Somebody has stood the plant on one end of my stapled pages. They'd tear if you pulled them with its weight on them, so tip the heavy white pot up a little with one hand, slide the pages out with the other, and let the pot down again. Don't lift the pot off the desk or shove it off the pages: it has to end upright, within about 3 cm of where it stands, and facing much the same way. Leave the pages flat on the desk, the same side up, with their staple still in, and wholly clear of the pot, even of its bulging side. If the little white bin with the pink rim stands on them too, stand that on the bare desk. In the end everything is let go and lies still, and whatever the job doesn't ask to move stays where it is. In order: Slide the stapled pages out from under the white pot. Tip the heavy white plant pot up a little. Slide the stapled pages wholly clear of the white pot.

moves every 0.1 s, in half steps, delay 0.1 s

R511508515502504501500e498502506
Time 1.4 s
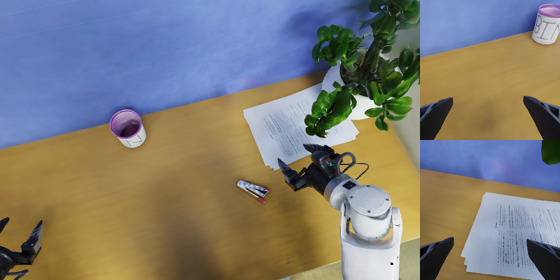C569 R555706313459558570586499552080e578695196 L384705269509557581599502488080e438697177

R543526550508516502500e495508517
R576548590514528504500e489516534
R600564609517538505500e486520546
R605568604517542506500e485518550
R593562580513538507500e486516544
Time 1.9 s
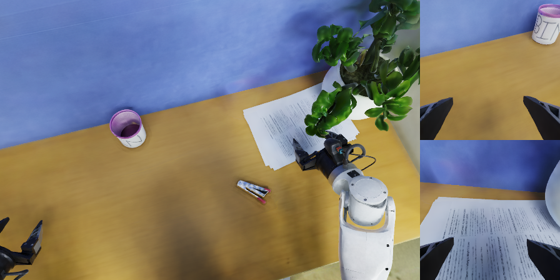C569 R575719334478548585596496527080e576697201 L384705269509557581599502488080e438697177

R559542551509526506500e490510530
R519516522503510505500e496504514
R501502504
hold
hold
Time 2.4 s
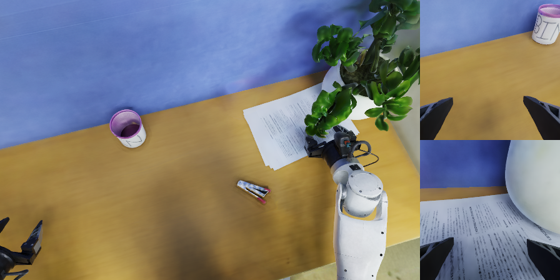C569 R582724340487544589599498516080e575699206 L384705269509557581599502488080e438698177

hold
L503500505e499500502
L509500519502502499500e500502506
L521498539507504496500e500504515
L534494559510508492500e501506521
L549494575513510491500e499506529
L561490590515512489500e502506533
L577486601516514488500e502506540
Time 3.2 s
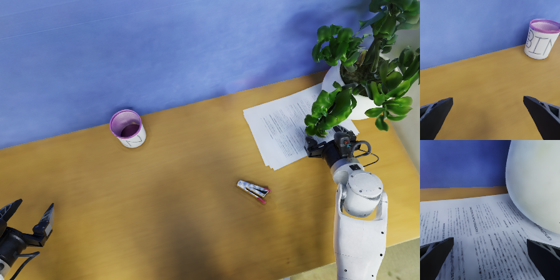C569 R582724340486544589599498516080e575699206 L393704285518549586598498481080e438699183

L589480610516514486500e500506546
L604476616517516484500e501506552
L618474618517520484500e500504556
L633468617515520483500e501502560
L644464614513520483500e500498562
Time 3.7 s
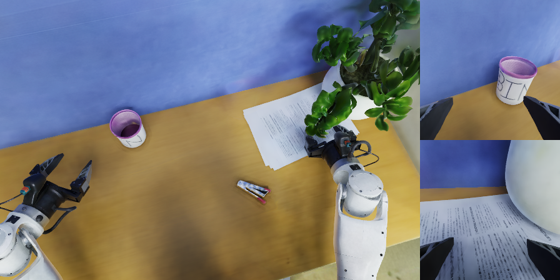C569 R582724340487544589599498516080e575699206 L419698314535533588594488467080e438699195

L658462606510522484500e502496565
L667466596505524487500e501492566
L679468584503524488500e503490569
L682472570501524490500e503486567
L687480553497524495500e504484565
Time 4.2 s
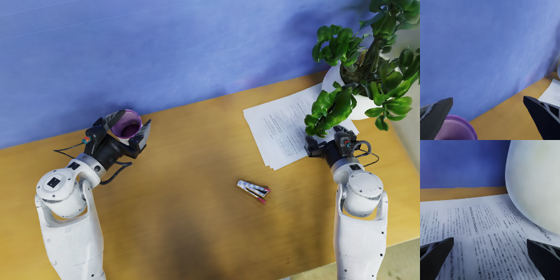C569 R582724340487544589599498516080e575699206 L461690337555523581584479450080e439697211

L682490539496522501500e504480565
L678500524493522504500e504478563
L669512509490522508500e503474561
L656524497491520512500e503472559
L640536487492518516500e505472553
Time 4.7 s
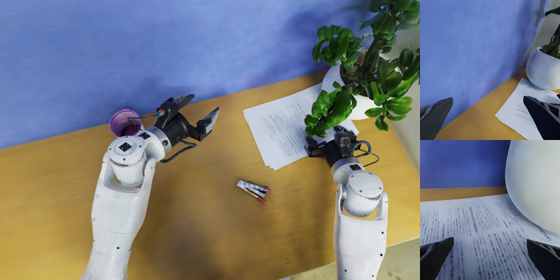C569 R582724340487544589599498516080e575699206 L504691343566530568575477438080e440692226

L623548481491516520500e503470550
L603554477490512524500e504470549
L583560474491510527500e505470545
L565562474493510527500e504472538
L546564475495508528500e503472534
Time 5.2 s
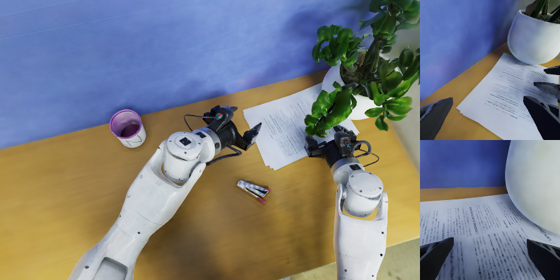C569 R582724340487544589599498516080e575699206 L528706337564549558572486432080e441685237

L530558479495506526500e503474530
L519554482496504524500e502478525
L509546488499502520500e503480521
L505538489500502516500e500484516
L502526494499502512500e501488513
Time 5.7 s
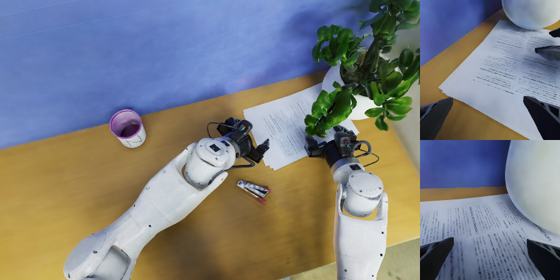C569 R582724340487544589599498516080e575699206 L533719333555563555572498430080e441680243

L501514496500500508500e502492509
L500504500e501496504
hold
hold
hold
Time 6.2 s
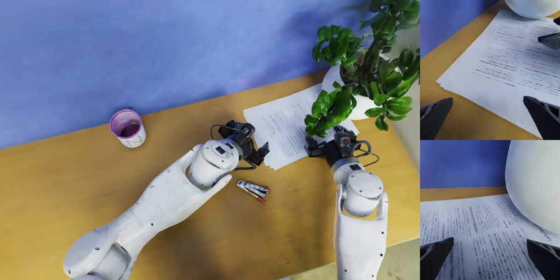C569 R582724340487544589599498516080e575699207 L533721333553565555572501430080e441679245

hold
R501502502500504500460 L504502501
R503502505500508500460 L505504503
R500502508502512501460 L507504506
R496506509503514503460 L506504508
R497508512503518503465 L508506508
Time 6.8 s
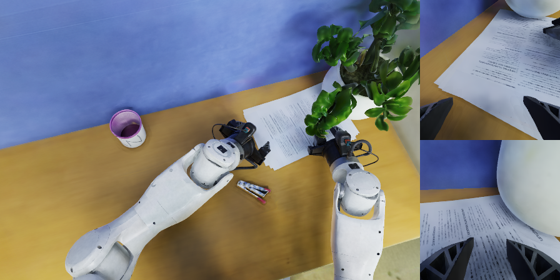C569 R585724341494543590600497508019e571700208 L534721333553565555572500430080e443678245

R501510513503522503482 L510506509
R500510516503528505500 L512506509e507488514
R501512519505530505500 L512506511e507486514
R497510520505528505500 L509508513
R497512518505528505500 L512508511
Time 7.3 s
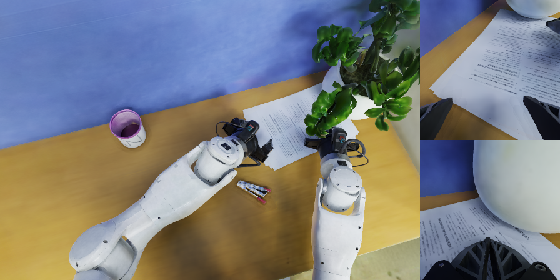C569 R589725345517540590599496483000e560702211 L536723336553565555572501430080e445676248

R495508517505526505500 L512508511
R494510517502522507500 L512508511
R492506514503516505500 L512508511
R492506514503512503500 L512508511
R495508513501506502500 L510506511
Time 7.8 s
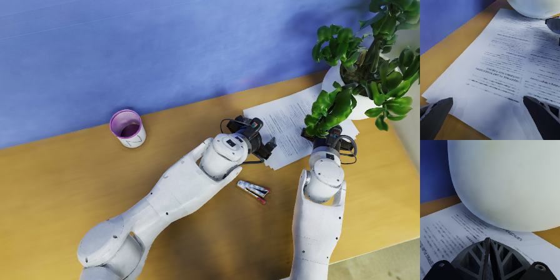C569 R591726349533538587594498465000e551703217 L539725339553565555572500430080e449675249

R496506515 L510506509
R497502512501502502500 L506504508
R503500511 L507504506
R506500510 L506504508
R506500510 L507504506
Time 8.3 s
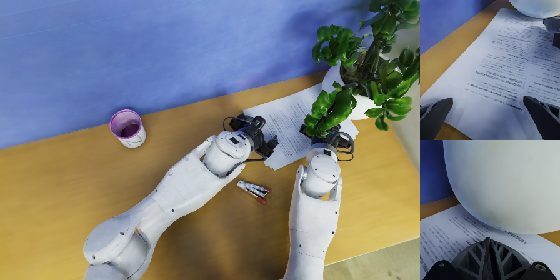C569 R591727351533538586593500464000e550703220 L541727340553565555572500430080e452675250

R506498510 L503504505
R504498509 L502504501
R504498509
R502498509 L500502500
R502494507
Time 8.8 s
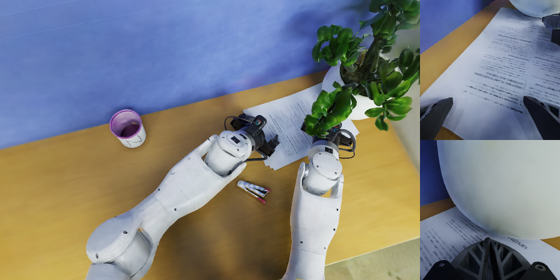C569 R592727353533538586593500464000e551703222 L542727341553565555572501430080e453674251

R501492504 L500504500
R501490502 L500508500
R501490502 L501510498
R501492502 L501508498
R499492502 L501508498
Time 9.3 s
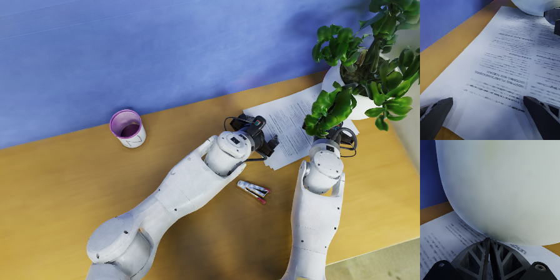C569 R592726353533538586593500464000e551703222 L541729341553565555572501430080e453675250

R499490502 L501510498
R499492502 L501508498
R499496502 L499508496
L499510496
L499510496
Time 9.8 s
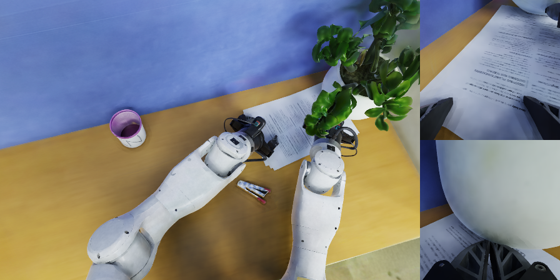C569 R592725353533538586593500464000e551703222 L541729341553564555572501430080e453675250

L497510495
L497508495
L497508495
L497510495
L497510495
L497508495
L499508496
L499508496
L499508496
L499508496
L499508496
L499508496
R501506502 L499508496
R503510503 L499508496
R507510506 L499508496
R509510506 L499508496
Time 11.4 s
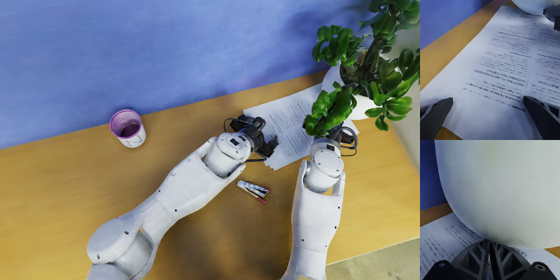C569 R593726354533538586593500464000e551703223 L541729341553564556572501430080e453675250

R507506504 L499508496
R503500503 L499508496
R503494503 L499508496
R503492503 L499508496
R504490501 L499508496
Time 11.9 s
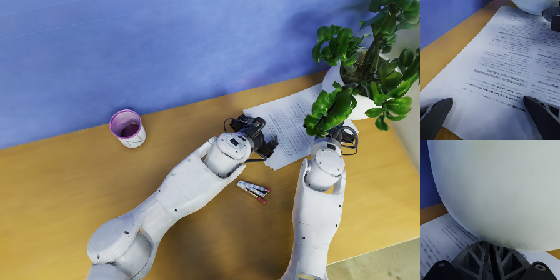C569 R594726355533538586593500464000e552703224 L541729341553564556572501430080e453675250

R502488501 L499508496
R502488501 L499508496
R502492501 L499508496
R502496501 L499508496
R502496501 L499508496
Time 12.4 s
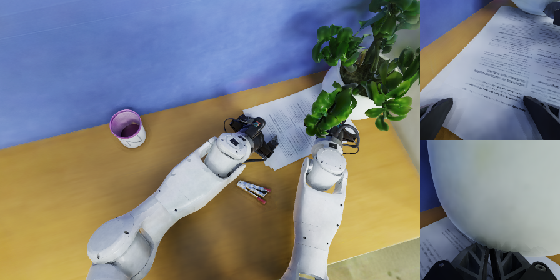C569 R594725355533538586593500464000e552703224 L541729341553564556572501430080e453675250

R502496501 L499508496
R502496501 L499508496
R502496501 L499508496
R502496501 L499508496
R502496501 L499508496
R502496501 L499508496
R502496501 L499508496
R502496501 L499508496
L499508496
L499508496
R501496502 L499508496
R501494502 L499508496
R501492502 L499508496
R503488503 L499508496
R503488503 L499508496
R503488503 L499508496
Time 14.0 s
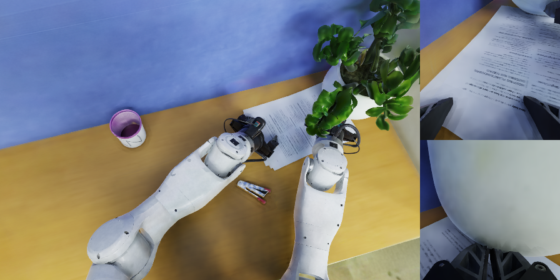C569 R594724355533539586593500464000e552703224 L541729341553564556572501430080e453675250

R501488502 L499508496
R501492504 L499508496
R501494504 L499508496
R501494502 L499508496
R499494502 L499508496
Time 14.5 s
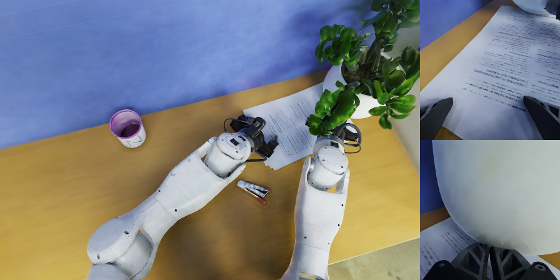C569 R594723355533538586593500464000e552703224 L541729341553564556572501430080e453675250

R499496502 L499508496
R499496502 L499508496
L499508496
L499508496
L499508496
L499508496
L499508496
L499508496
R498498491500496500500 L499508496
R496498482502494499500 L499508496
R499502473502492499500 L499508496
R498512467501492498500 L499508496
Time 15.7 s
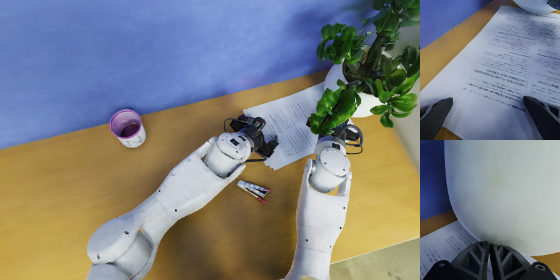C569 R594720354530534589595500468000e554703221 L541729341553564556572501430080e453675250

R499518463496492499500 L499508496
R498522462496490501500 L499508496
R503518464498490499500 L499508496
R507518465496492499500 L499508496
R511516466496492499500 L499508496
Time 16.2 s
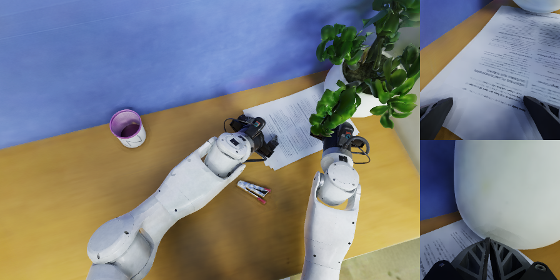C569 R594718347524531592597499475000e557703213 L541729341553564556572501430080e453675250

R514512469498492499500 L499508496
R516512471496492499500 L499508496
R517510474496492501500 L499508496
R519508474496494501500 L499508496
R519508474496494499500 L499508496
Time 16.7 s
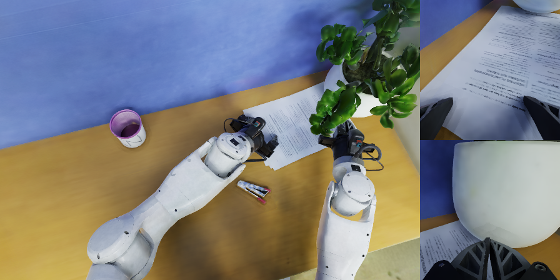C569 R598714342518529594598498482000e562702208 L541729341553564556572501430080e453675250

R517508475498492499500 L499508496
R521508476498494499500 L499508496
R521508476496494501500 L499508496
R518506478496494501500 L499508496
R522506479496494499500 L499508498
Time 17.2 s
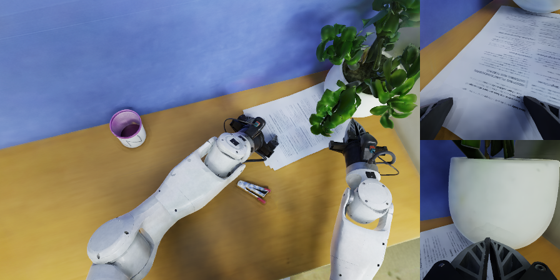C569 R602710339512526596599497489000e567700204 L541729341553564556572501430080e453675250

R522506481498492499500 L499508496
R522504481498494499500 L497508495
R523506481496494501500 L499508496
R521502485498494501500 L499508496
R524502488498494499500 L499508498
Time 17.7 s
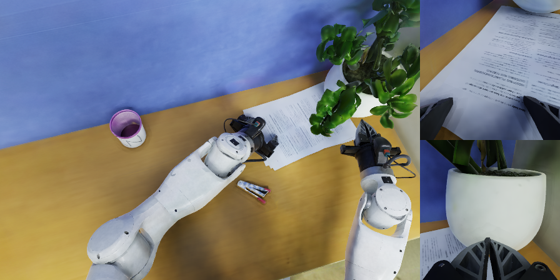C569 R607706336506523597600495495000e573698202 L541729341553564556572501430080e453675250

R521504489496494501500 L499508498
R523502490496494501500 L497508495
R522500493498494501500 L497508495
R524500496498494501500 L499508498
R521500499498496501500 L499508498
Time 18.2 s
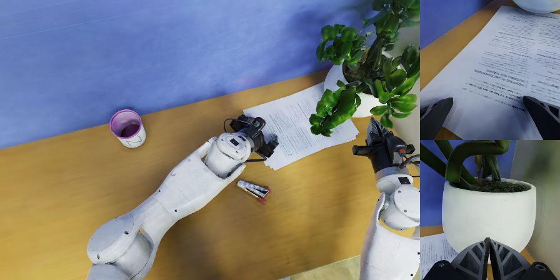C569 R611701336500522598600495502000e578697203 L541729341553564556572501430080e453675250

R523498500498496499500 L499508496
R520498501498494499500 L497508497
R522496504 L497508497
R519496505498496501500 L499508496
R519496505498494501500 L499508498
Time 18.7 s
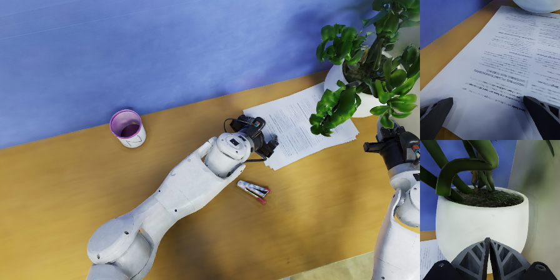C569 R615696338495520598600493506000e584695206 L541729341553564556572501430080e453675250

R521496506 L497508497
R518494509498498501500 L497508497
R514494510 L499506498
R516496510497498503500 L499506498
R513496514 L497508495
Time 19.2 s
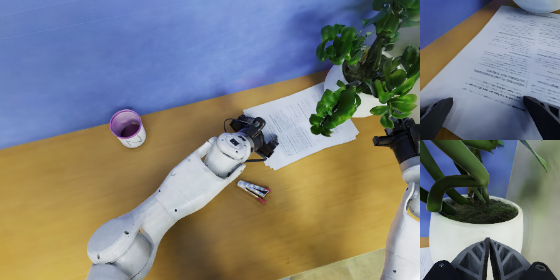C569 R618691341492519598599492510000e588693210 L541729341553564556572501430080e453675250

R515496514 L497508497
R511494515 L499508498
R508498517 L499508498
R506500516 L497508497
R507502514 L497508497
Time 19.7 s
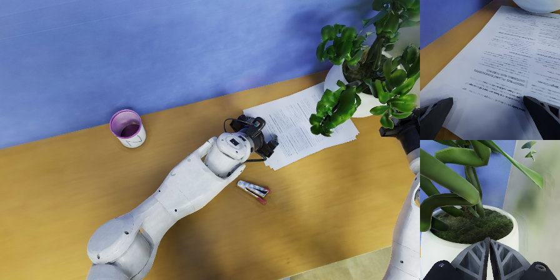C569 R620686346492519598599492510000e591692214 L541729341553564556572501430080e453675250

R505508505 L499506498
R504516501 L499506498
R503520497 L497508497
R503520497 L497508497
R501520496 L497508497
R501520496 L499508498
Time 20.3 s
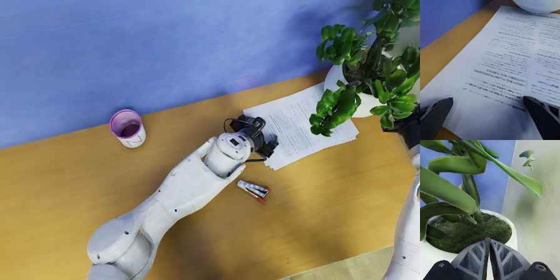C569 R621685347492519598599492510000e592692216 L541729341553564556572501430080e453675250

R501516496 L499506498
R501512496 L497508497
R501508498 L497508497
R501506498 L497506495
R499504498 L497506497
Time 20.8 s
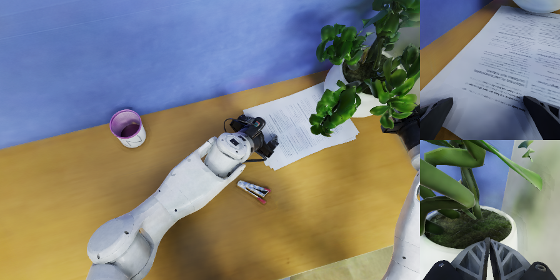C569 R621686347492520598599493510000e592692216 L541729341553564556572501430080e453675250

L499508498
L497508497
L497506497
L499506498
L499506498
R500502508 L497506497
R500502516 L497506497
R500500525 L499506498
R501494529501498496500 L499508498
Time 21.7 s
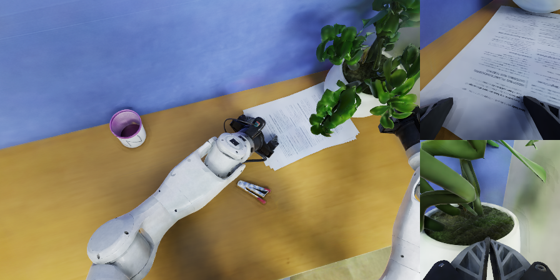C569 R621689349492521597599495510000e592692217 L542729341553564556572501430080e453675250

R502492532 L497506497
R502490532502498499500 L497506497
R501492529 L499506498
R501492527 L499506498
R503496519 L497506497
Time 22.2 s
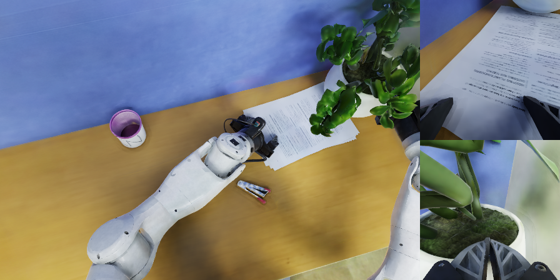C569 R620690355490521597599495511000e593691222 L542729341553564556572501430080e453675250

R503500513 L497506497
R504504509 L499508498
R502506507 L499508498
R504510501 L497506497
R504512499501498498500 L497506497
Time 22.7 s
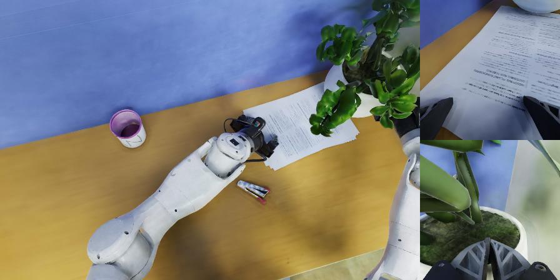C569 R620690357490519598599494511000e593691224 L542729341553564556572501430080e453675250

R505512495 L499506498
R508516492500500500500 L499506498
R509518488501502502500 L497506497
R510518486503502503500 L497506497
R507520489 L499506498
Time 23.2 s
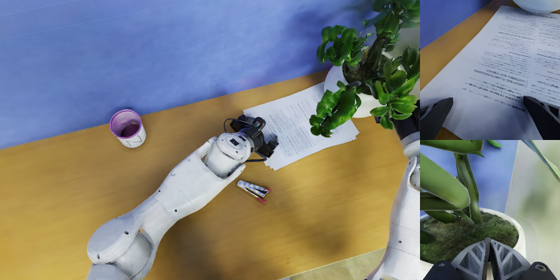C569 R621689355489514598599493512000e593691223 L542729341553564556572501430080e453675250

R506520491 L499506498
R507520489499502502500 L497506497
R507520487501502502500 L497506497
R505520487 L497508497
R504520491497500503500 L497508497
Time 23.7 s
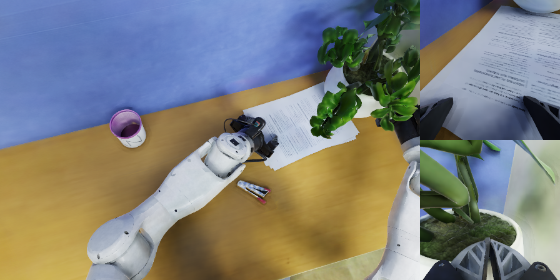C569 R621690354489511599599494511000e592692221 L542729341553564556572501430080e453675250

R504520493 L499506498
R505520495 L499506498
R505520495 L497506497
R505520495 L497506497
R505520495 L499506498
R505520497 L499508498
R505520497 L497508497
R505520497 L497506497
R505520497 L499506498
R505520497 L497506497
R505520497 L497506497
R505520497 L497506497
R505520497 L497508497
R505520497 L497508497
R504516499 L497506497
R504514501493502502500 L499506498
R502514507489502503500 L497508497
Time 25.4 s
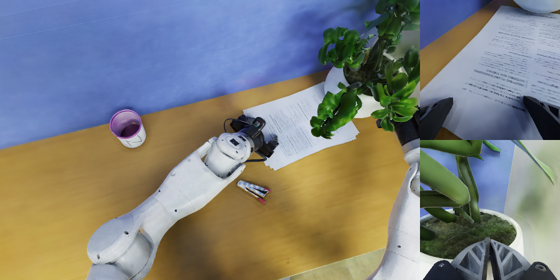C569 R621690353489511599599495512000e592692221 L542729341553564556572501430080e453675250

R501512511487502503500 L497508497
R501512513485502502500 L499506498
R498514514485502502500 L497506497
R497514512489500501500 L497506497
R498512508491500502500 L497508497
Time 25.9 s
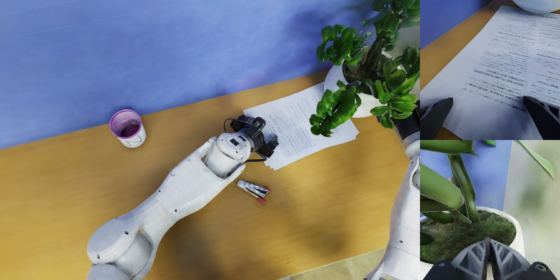C569 R621690356490519598599499511000e593691224 L542729341553564556572501430080e453675250

R501516502492500500500 L497508497
R502520501 L497506497
R502524499 L499506498
R503528497 L497508497
R503530495 L497508497
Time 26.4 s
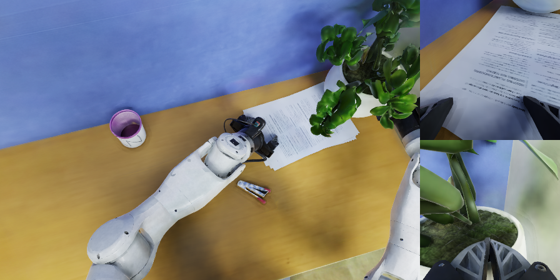C569 R621690356490519598599499511000e593691224 L542729341553564556572501430080e453675250

R504532493494500500500 L497506497
R506534491494500500500 L497506497
R506534491493502502500 L497508497
R507534487493502502500 L497508497
R510534486495502503500 L499506498
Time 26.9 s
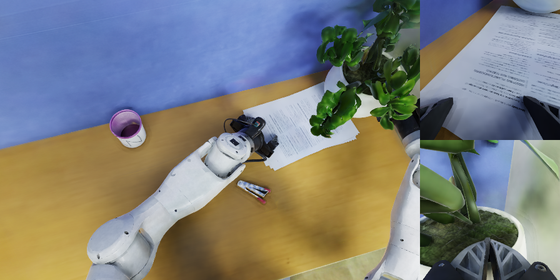C569 R621690356489518598599499512000e593691224 L542729341553564556572501430080e453675250

R510534484 L497506497
R508532484 L497508497
R508532484496502501500 L497508497
R508532486498502501500 L497506497
R509530488 L497506497
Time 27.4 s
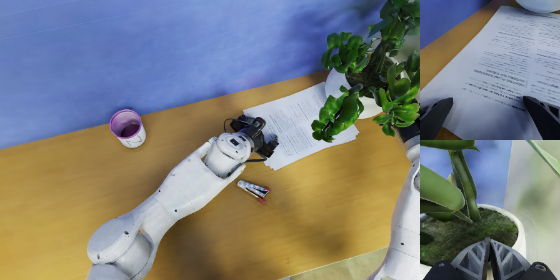C569 R622690354489516598599498512000e593692222 L542729341553564556572501430080e453675250

R509530488497502503500 L497508497
R510530486 L497508497
R510530486498504501500 L499506498
R509530488 L497506497
R509528490496502501500 L497506497
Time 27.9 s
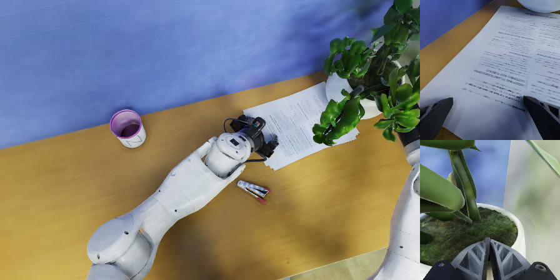C569 R622691352489513599599499511000e592692221 L542729341553564556572501430080e453675250

R508528492 L497508497
R508528494495502503500 L497508497
R508528494495502503500 L499506498
R508528494493502502500 L497506497
R507528496494502500500 L497506497
